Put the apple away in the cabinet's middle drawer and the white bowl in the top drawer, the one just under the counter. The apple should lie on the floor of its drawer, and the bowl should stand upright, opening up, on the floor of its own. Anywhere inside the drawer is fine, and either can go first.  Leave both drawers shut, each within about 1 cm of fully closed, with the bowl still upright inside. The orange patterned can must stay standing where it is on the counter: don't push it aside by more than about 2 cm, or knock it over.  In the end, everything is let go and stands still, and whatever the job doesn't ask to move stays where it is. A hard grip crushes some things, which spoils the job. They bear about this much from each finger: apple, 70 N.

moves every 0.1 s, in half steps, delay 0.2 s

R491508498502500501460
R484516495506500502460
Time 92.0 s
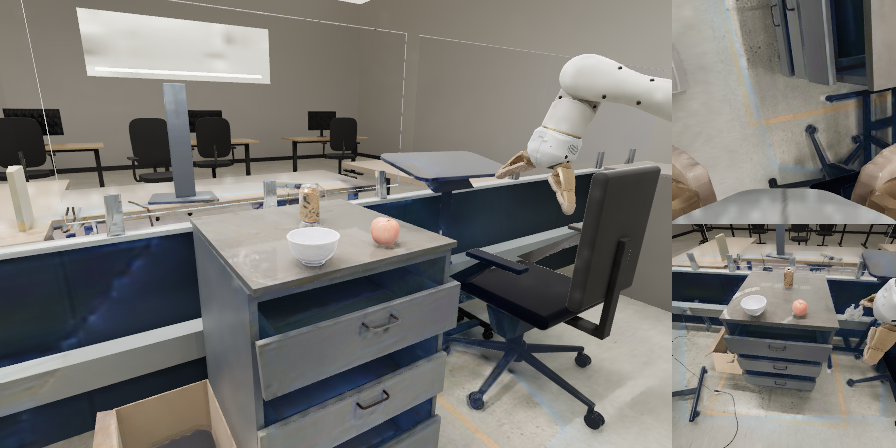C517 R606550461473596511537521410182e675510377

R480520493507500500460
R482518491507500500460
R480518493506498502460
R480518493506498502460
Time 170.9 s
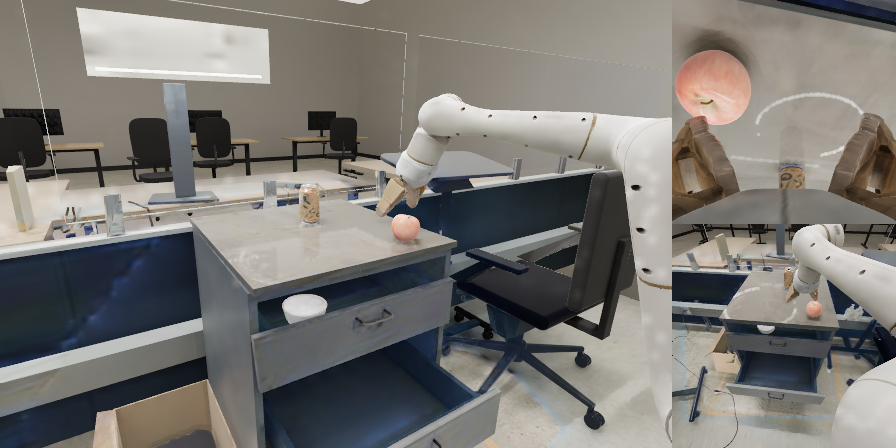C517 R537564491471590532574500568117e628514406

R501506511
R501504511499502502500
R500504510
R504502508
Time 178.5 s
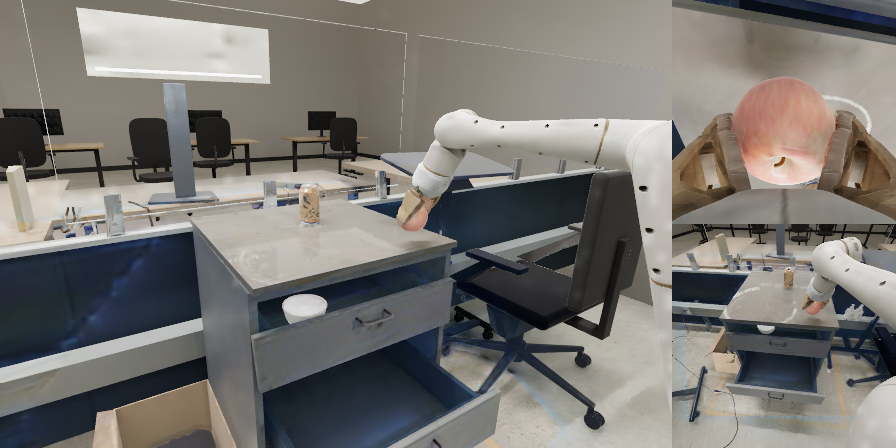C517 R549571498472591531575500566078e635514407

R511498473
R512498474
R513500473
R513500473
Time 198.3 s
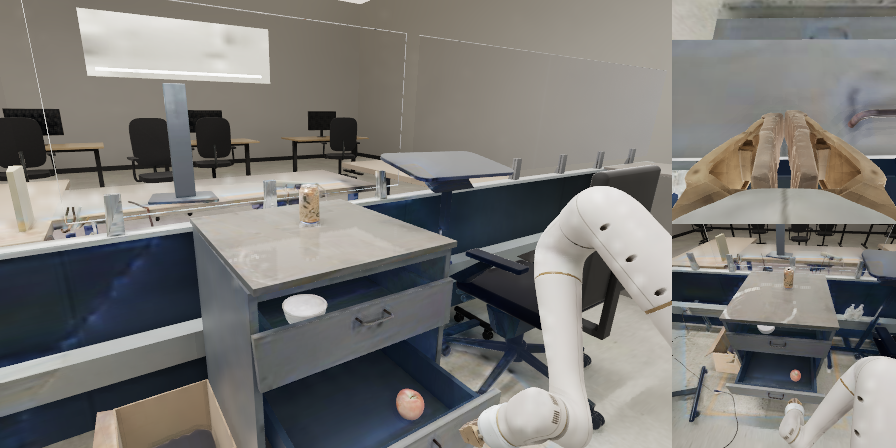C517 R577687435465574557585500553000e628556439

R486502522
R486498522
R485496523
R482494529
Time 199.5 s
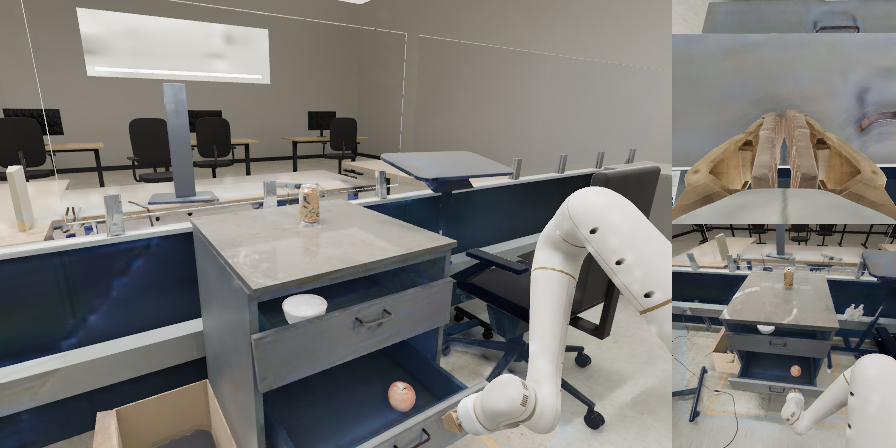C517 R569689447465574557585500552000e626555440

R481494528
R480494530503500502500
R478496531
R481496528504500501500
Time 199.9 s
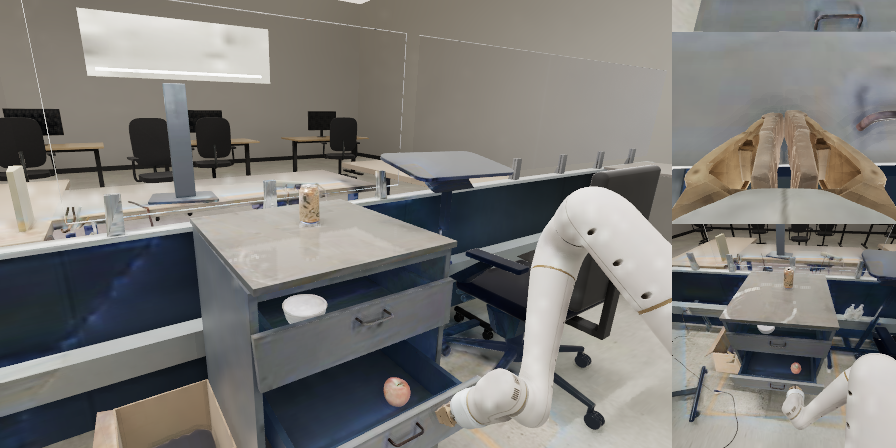C517 R566689452464574557585500553000e626555440

R481496528
R481498528503500502500
R481498531
R481498528
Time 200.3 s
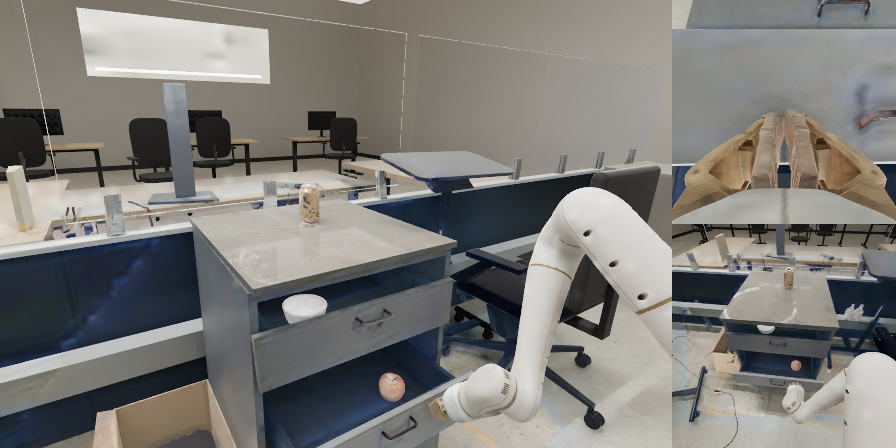C517 R563688457464572559585500553000e625555440

R482498527503500502500
R482498527
R481498528
R481496528503500502500
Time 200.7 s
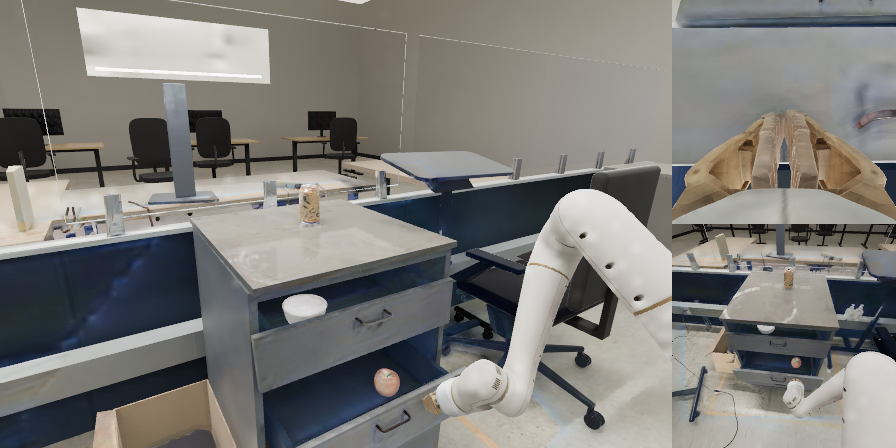C517 R560689462463571560585500552000e625556441

R481496528
R484498528
R482498529
R484498528504500501500
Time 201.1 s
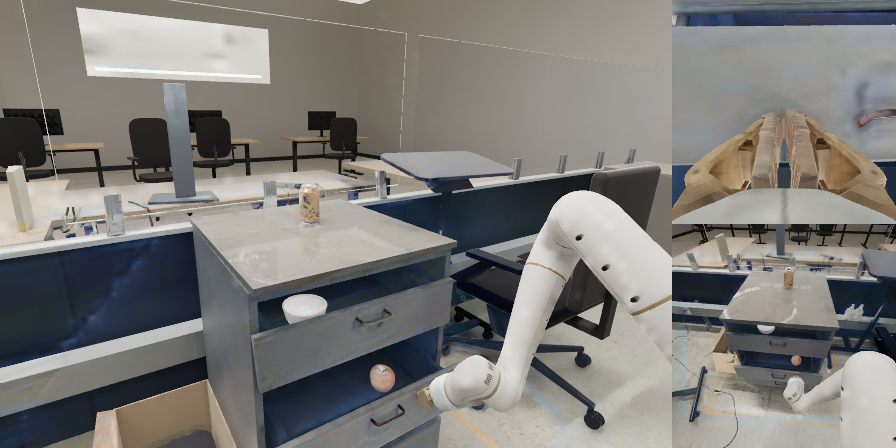C517 R557688467462570560585501552000e624556441

R483498525
R486498522
R487498520
R488496519
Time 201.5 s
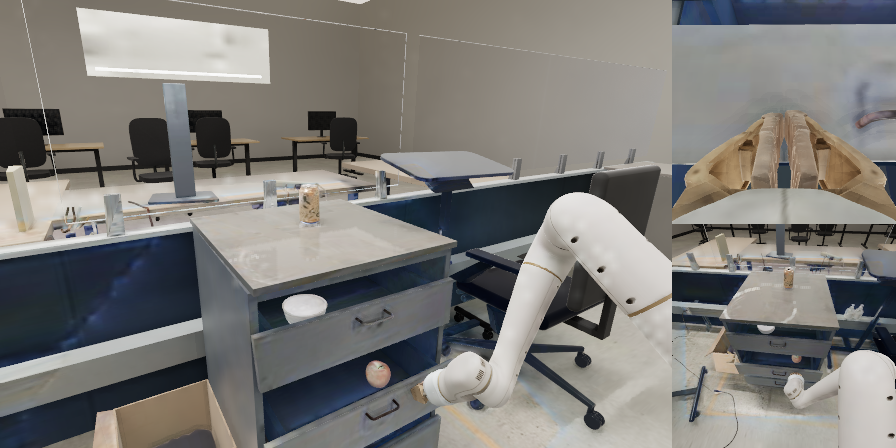C517 R554688472462569562585500552000e623557442

R489496517
R491496516503500502500
R491498516
R491498516
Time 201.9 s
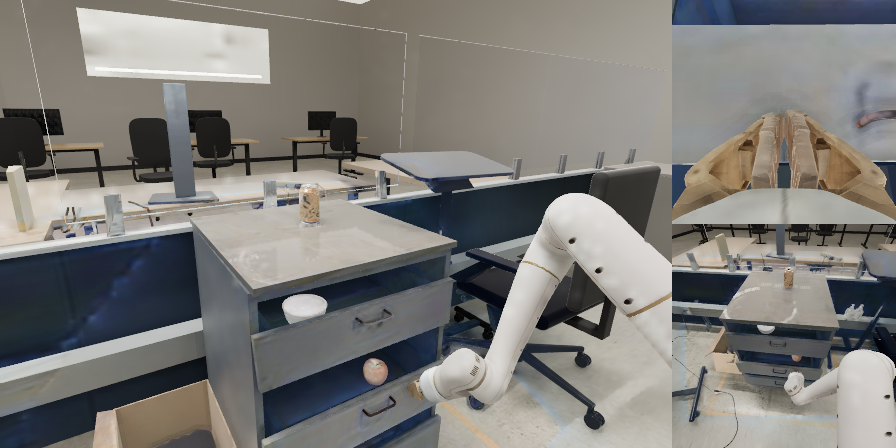C517 R553688474462569562585500553000e622557442

R492498514
R493498512
R493498512
R493498512
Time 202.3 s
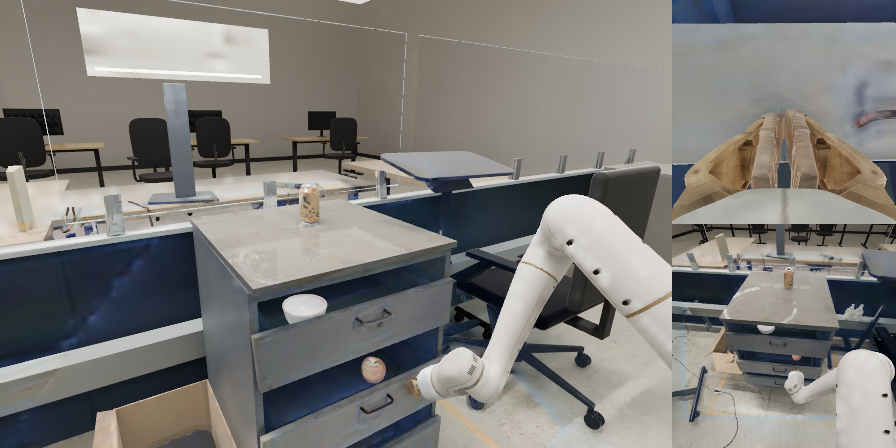C517 R551688477461568562585500552000e622558442

R493498512
R493498512
R493498512
R493498512502500501500
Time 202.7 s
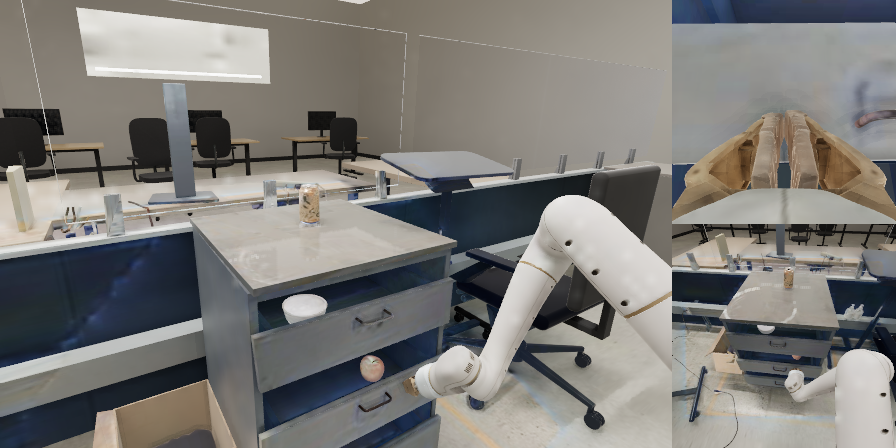C517 R550688478461568562585500552000e621558442

R493498512
R493498512
R496498509
R496498505
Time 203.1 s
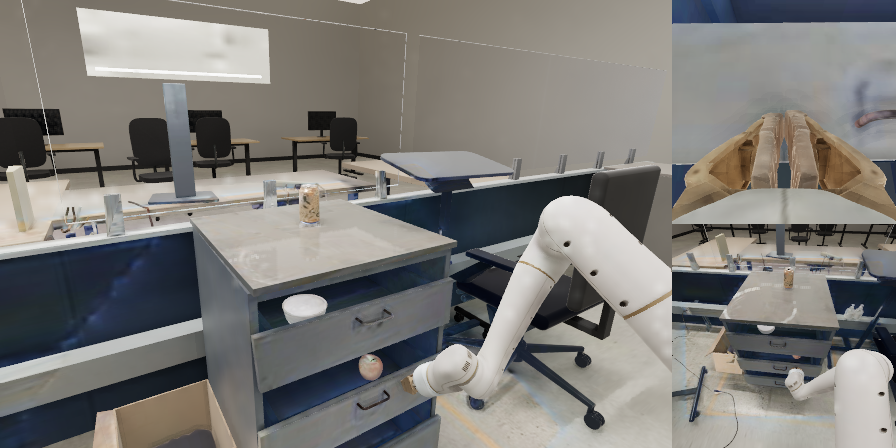C517 R549688480461568562585501552000e621559442

R498498503
R498498503
R498496503
R498496503
R498498503
R498496503
R498496503
R498496503
R498496503
R498496503
R498496503
R498496503
R504490495
R508484486
R513480477
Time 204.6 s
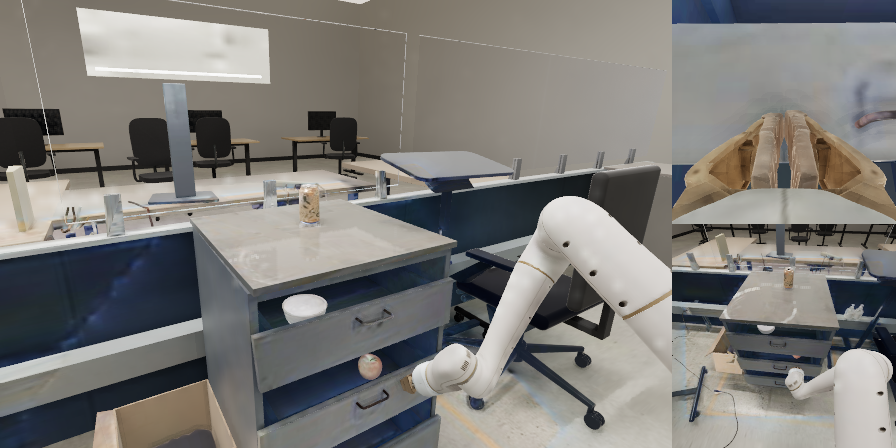C517 R549688480461568563585500553000e621558442

R513482480
R512482481502500501540
R513480480502500501540
R513480477500500500540
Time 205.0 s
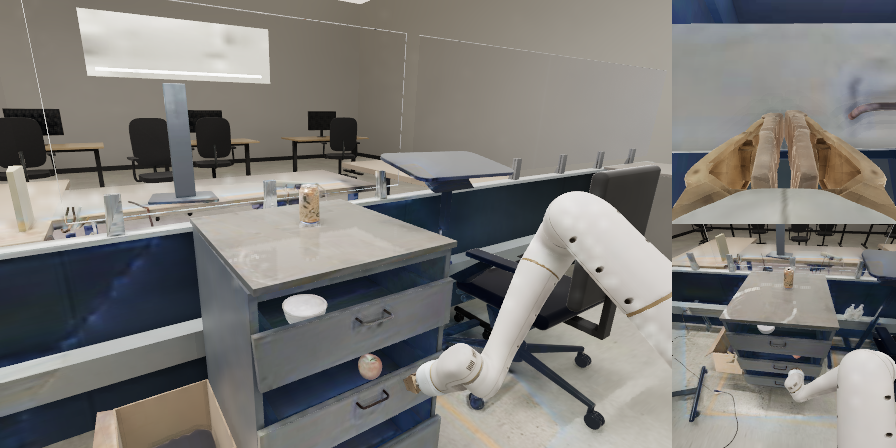C517 R551685477461567563585500552005e622556441

R513478480500500500540
R511476479500500500540
R514478478500500500540
R511478479500500500525
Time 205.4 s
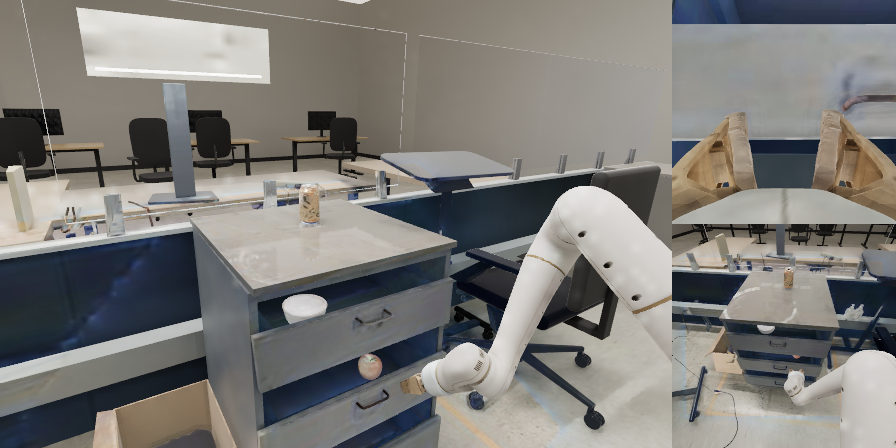C517 R553682473461567563585500552067e624553439

R513478480500500500510
R510476480
R512476481
R513476480
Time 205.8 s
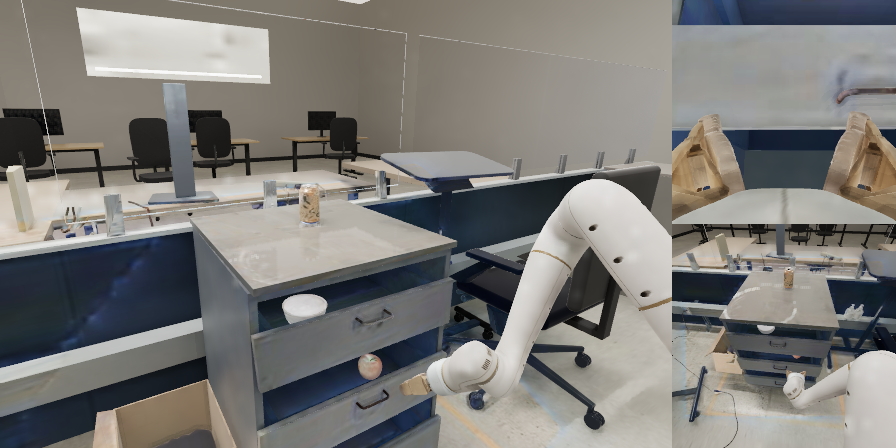C517 R555678469461567563585500552099e627549437

R513476480
R513478480
R512478481
R512478481
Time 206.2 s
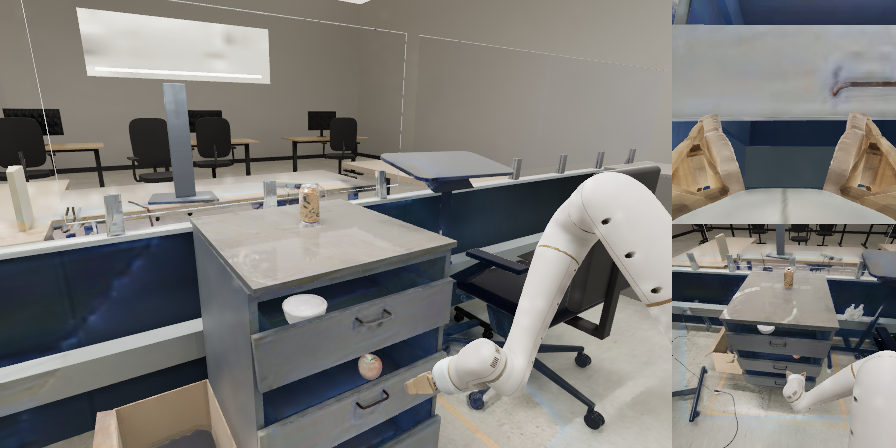C517 R558674466461567563585500552099e629545434

R512476481
R513476480
R513476480
R511480486
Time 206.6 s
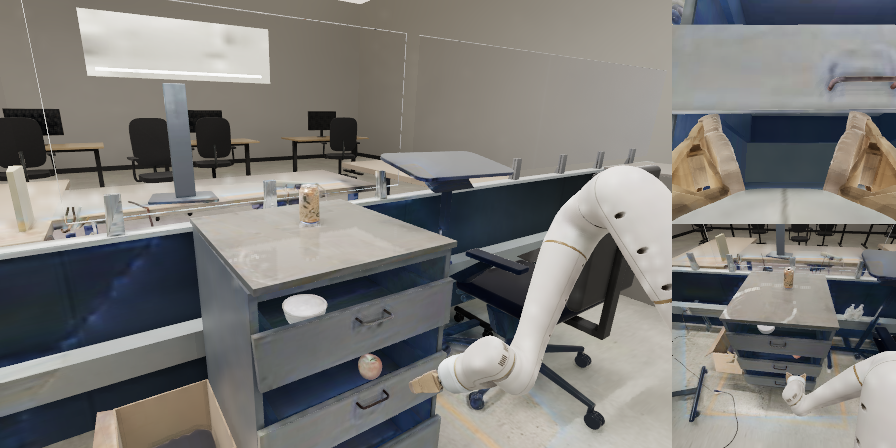C517 R560670462461567563585500552099e632541431

R506488492
R502496497
hold
hold
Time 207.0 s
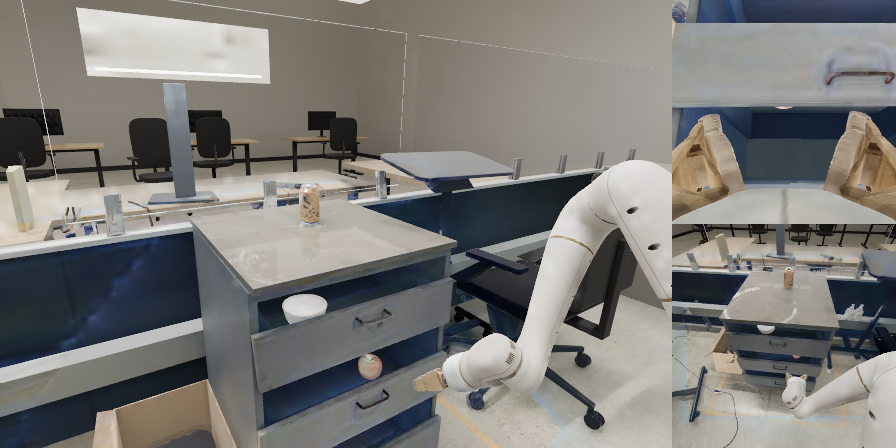C517 R561667460461567563585500553099e634539429

hold
hold
hold
hold
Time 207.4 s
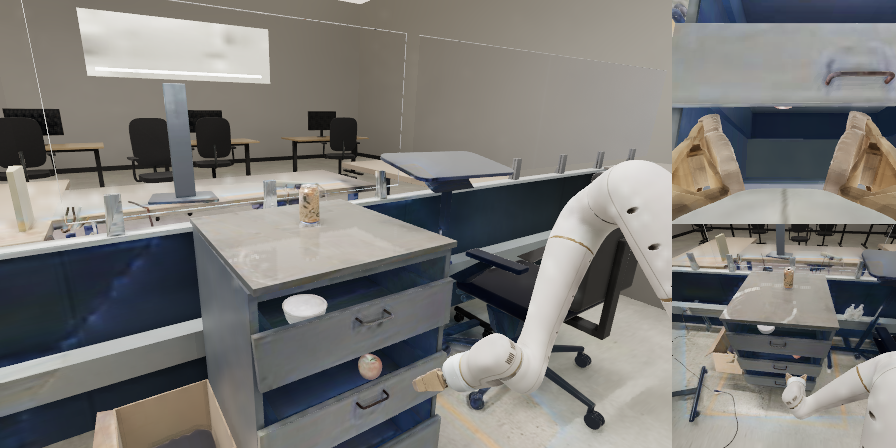C517 R561667460461567563585500553099e634539429

hold
hold
hold
hold
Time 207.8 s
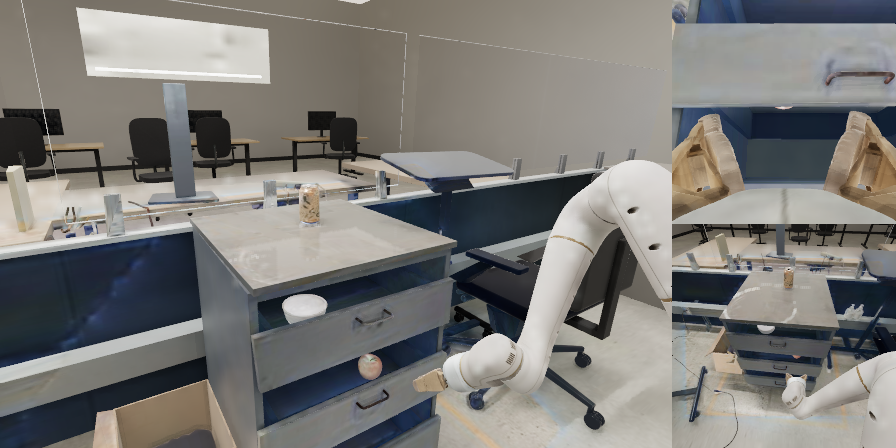C517 R561667460461567563585500553099e634539429

hold
hold
hold
hold
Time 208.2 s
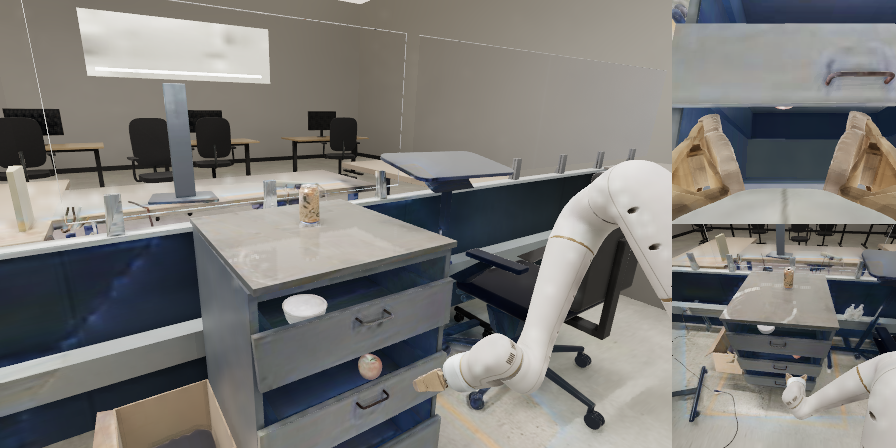C517 R561667460461567563585500553099e634539429

done
